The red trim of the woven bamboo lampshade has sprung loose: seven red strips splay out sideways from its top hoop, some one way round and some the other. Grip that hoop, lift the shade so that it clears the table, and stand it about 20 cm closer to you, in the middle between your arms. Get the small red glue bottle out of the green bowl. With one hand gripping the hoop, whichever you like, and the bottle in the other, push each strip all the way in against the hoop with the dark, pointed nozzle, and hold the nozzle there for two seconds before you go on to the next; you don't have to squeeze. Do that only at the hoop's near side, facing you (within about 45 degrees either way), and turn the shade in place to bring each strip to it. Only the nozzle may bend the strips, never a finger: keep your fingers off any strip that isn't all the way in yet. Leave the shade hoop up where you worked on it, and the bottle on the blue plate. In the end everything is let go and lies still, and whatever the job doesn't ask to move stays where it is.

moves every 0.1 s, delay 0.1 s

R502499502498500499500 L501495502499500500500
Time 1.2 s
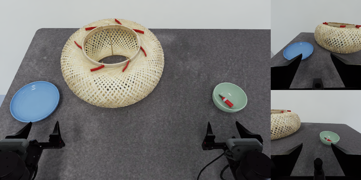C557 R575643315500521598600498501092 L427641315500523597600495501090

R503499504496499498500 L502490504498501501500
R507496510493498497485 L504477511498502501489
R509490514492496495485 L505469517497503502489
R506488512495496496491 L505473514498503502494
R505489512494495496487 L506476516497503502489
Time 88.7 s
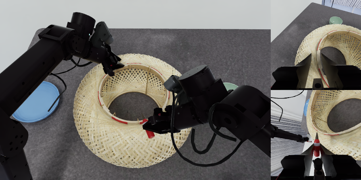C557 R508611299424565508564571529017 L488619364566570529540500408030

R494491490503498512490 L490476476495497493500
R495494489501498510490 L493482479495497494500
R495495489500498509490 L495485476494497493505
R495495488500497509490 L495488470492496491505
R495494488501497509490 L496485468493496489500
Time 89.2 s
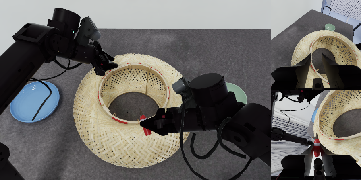C557 R506607299415550516553577537017 L485610351573564526543486411034

R494495489502497509490 L496485468493495489500
R494495489502498509490 L496488467493496489500
R494495490502498508490 L496491467493496489500
R494495491502498508490 L497492466493496488506
R494497491503498508490 L497492466492496488506
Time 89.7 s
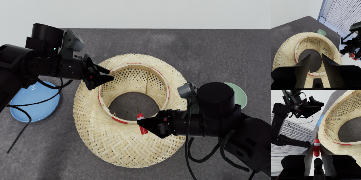C557 R504604299409535522542579545017 L484604333582552523544467416037

R494497491503498507490 L497492467492497489500
R494497492503498507490 L497494467492497489500
R494497492503499507490 L498496465492497489500
R494498492502499506490 L498495466492497489500
R493498492503498506490 L500495465492498489500
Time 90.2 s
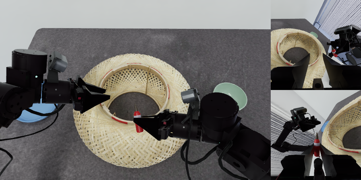C557 R501601300406521528533578552017 L483602315590538520539448424040

R493499492503498506490 L502497466492498489500
R494499492502498505490 L503498469492498491500
R496501492501498503490 L502498481495498494500
R496503492500497502490 L503499486496498495500
R495504492499497501490 L505501486496499495500
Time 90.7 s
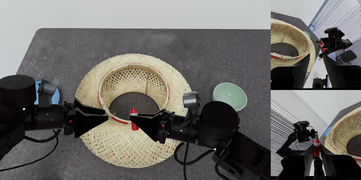C557 R499599300406509532527576559017 L484601301595527517531435431040

R495504491499497501490 L505500488496498495500
R496505491499497500490 L504500492497497496500
R497506492498497500490 L503500494498497497500
R497506492498496499490 L502500496499498498500
R497508492497496498490
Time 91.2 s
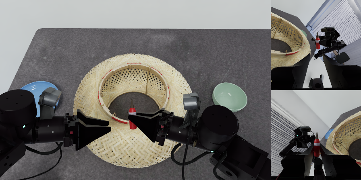C557 R498597300406504534525575561017 L487601295596522515526428436040

R496508491497496498490 L502500500501498499500
R496508491498496499490 L503501498500498499500
R496508492498496499490 L504501498500497498500
R497507492498496498490 L503501499500497498500
R497507491497496498490 L501500502
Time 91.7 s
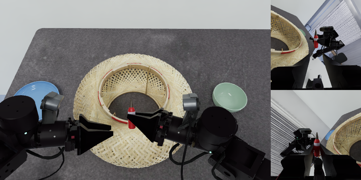C557 R498597300406502534524575562017 L488602292597520514524426438040

R498508491497496498490 L500499503
R498508491497496498490 L500500503
R498509491497496497490 L499500503
R498508491497496497490 L499500504
R498508493497497497490 L499500504
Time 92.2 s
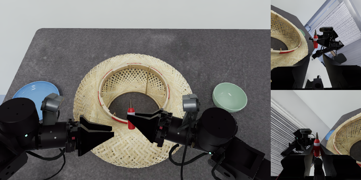C557 R498598299406503533524575562017 L488601292597519515524425438040

R499505495498497499490 L499500503
R499502497 L500500502
hold
hold
hold
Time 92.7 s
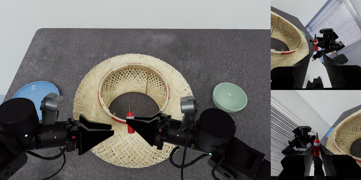C557 R497599298405505531523576561017 L488601293597519517526426437040

hold
L503501500
L506502500
L512503500
L517504501
L512503502
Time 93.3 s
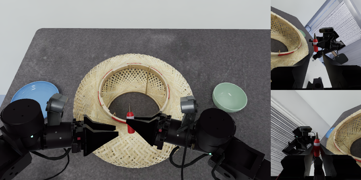C557 R497599298405505531523576561017 L493603293597520516525427437040

L511502503
L512501502
L512502502
L509502502
L506501501
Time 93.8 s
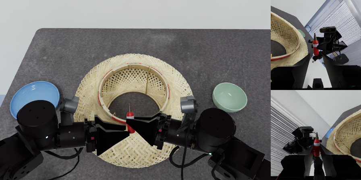C557 R497599298405504531523576561017 L498604294597520516525427437040

L506501501
L507501501
L507501502
L505500501
L504499501
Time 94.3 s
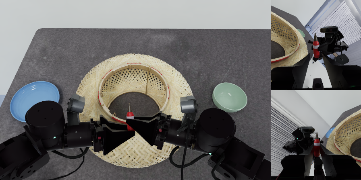C557 R497599298405504531523576561017 L500605294597520516526427437040

L503499501
L502499501499500500460
L501499500499500500460
L500499500499500500475
L500500500499500500484
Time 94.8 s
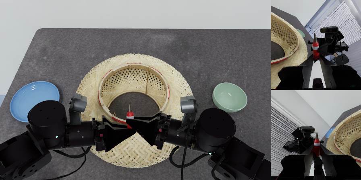C557 R497599298405504531523576561017 L501605294597520516525427437017

L500500500499500500484
L500500500499500500484
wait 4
R500500500500500499526
R500501500500500499526
R500501500500500499521
R500502500500500499506
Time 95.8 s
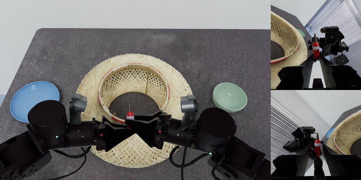C557 R497598298405504531523576561040 L501605294597520516526426438017

hold
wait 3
R501500500
R506500498 L494499500501500501490
R511499497 L488499500501499503490
R520499495 L477498499502500506490
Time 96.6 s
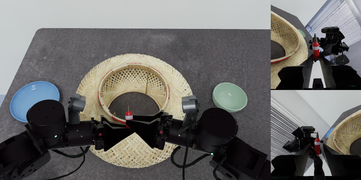C557 R499598298405504531523575562040 L499604295596521518528427438017

R527499493 L467499499502500508490
R522500494 L473501498502501507490
R522499495 L472504499501501508490
R527497496 L467505502502501510490
R530494496 L463504502502501511490
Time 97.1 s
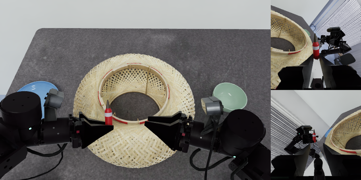C557 R512596296405504532524575561040 L484603297592532522538433436017

R519496496 L476504498501502507490
R515496496 L477506499501502508490
R518494497 L471505504502501510490
R521492497 L465506505502501512490
R513495497 L477506500501503508490
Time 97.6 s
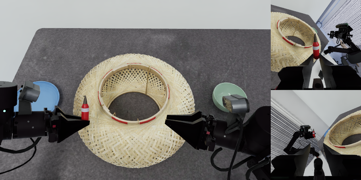C557 R522593296405504532524576561040 L469605301585546525551442436017

R506498497 L478507500501503508490
R504499498 L472506505501502510490
R504498498 L467508507501501512490
R503498498 L466510508501501514490
R501498499 L466511509501501515490
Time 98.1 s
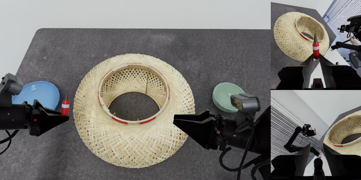C557 R524592295405505531523576561040 L454608305575561527561453436017

L469510508501501514490
L470511509500501514490
L469512511500501515490
L473512510500500513490
L473512510499500513490
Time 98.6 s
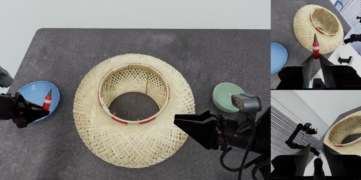C557 R524592295405505531523576561040 L438613311558577528570471435017

L471513513500500515490
L474513513500500513490
L474513514500499513490
L472515515499499514490
L474514514499499513490
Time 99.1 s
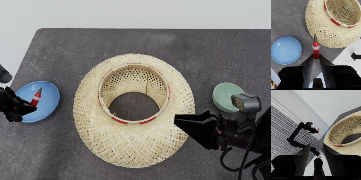C557 R524592295405505531523576561040 L425618318538588529576488436017

L474516515499500513490
L473518516499500514490
L474518516499500514490
L476519517499500513490
L476522518499500513490
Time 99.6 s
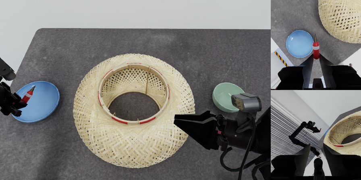C557 R524592295405505531523576561041 L412626326516595528577505437017

L476524519499500513490
L477525519499500513490
L479527519499501512490
L480528519499501512490
L488518513499501508490
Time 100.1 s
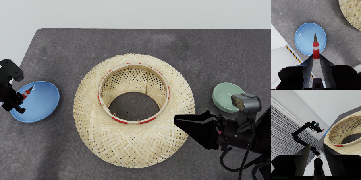C557 R524592295405505531523576561041 L401638334496597525574520436017

L491520513499501507490
L491526515499501508490
L489534518498501510490
L493522513499500507490
L496522511499500506490
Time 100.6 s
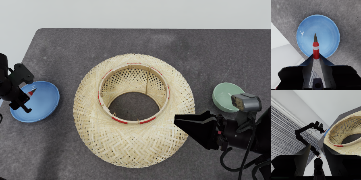C557 R524592295405505531523576561041 L396649341483596523570529434017

L498525511499501506490
L498528511499501506490
L498520508500500504490
L500516506500500502490
L502516504499500501490
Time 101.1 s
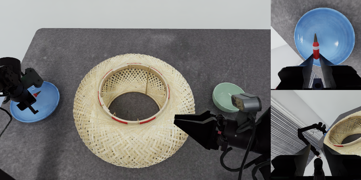C557 R524592295405505531523576561041 L394658345475594523566535433017

L502516503
L502513502499500501490
L502511501
L502509500
L502509500
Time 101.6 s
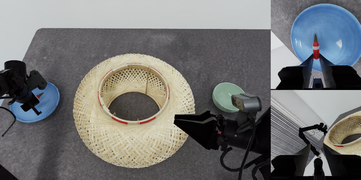C557 R524592295405505531523576561041 L394663346473593523565535433017

L502510499
L502510499
L502508499
L502506499
L503505499
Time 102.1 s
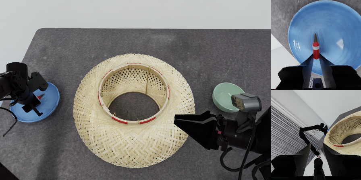C557 R524592295405505531523576561041 L394665346473593523565536433017

L503505499
L503504498
L502504498
L502504498
L502503499
L502503499
L502502499
L502501499
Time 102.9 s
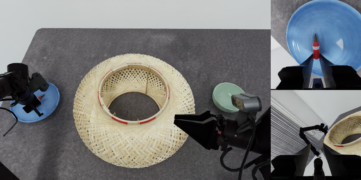C557 R524592295405505531523576561041 L394666346473594522565535433017

hold
hold
hold
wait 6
L500500500500500500514
L500500500500500501508
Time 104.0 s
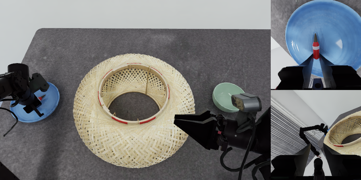C557 R524592295405505531523576561041 L394667346473594522565535433018

hold
hold
L498499501
hold
hold
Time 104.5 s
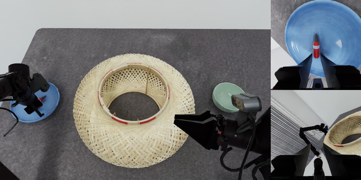C557 R524592295405505531523576561041 L395667346473594522565535433024

L499500500500500500508
L499500500500500500508
hold
hold
hold
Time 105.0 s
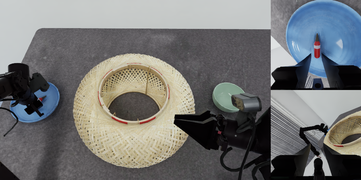C557 R524592295405505531523576561041 L394666346473594522565535433032

hold
L502496498
L503491497
L507478495500500500507
L510466494501500500507
L512459492501500500509
L512458489500499500506
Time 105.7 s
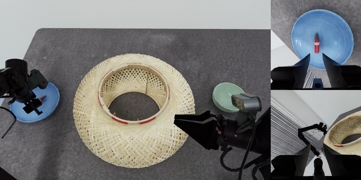C557 R524592295405505531523576561041 L397656344473594523565535433041

L510467490
L508476491
L504488494
L502494498
L501497499
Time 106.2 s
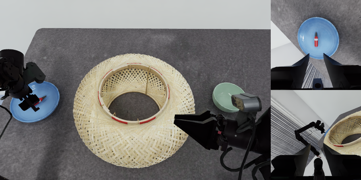C557 R524592295405505531523576561041 L400646341473594522566534433043

L500497500
L500497501
L501497501
L501498500
hold
hold
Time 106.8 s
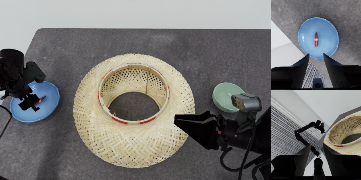C557 R524592295405505531523576561041 L400645341473594522566535433043

hold
hold
hold
hold
hold
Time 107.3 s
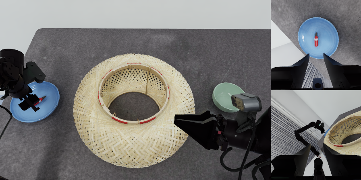C557 R524592295405505531523576561041 L400646341473594522566535433043

hold
hold
hold
hold
hold
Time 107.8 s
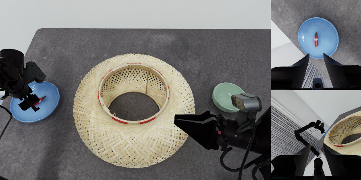C557 R524592295405505531523576561041 L400646341473594522566535433043

hold
hold
hold
hold
hold
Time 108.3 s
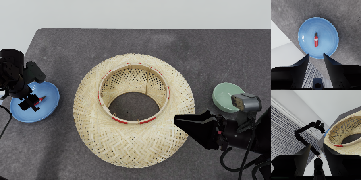C557 R524592295405505531523576561041 L400646341473594522566535433043

done
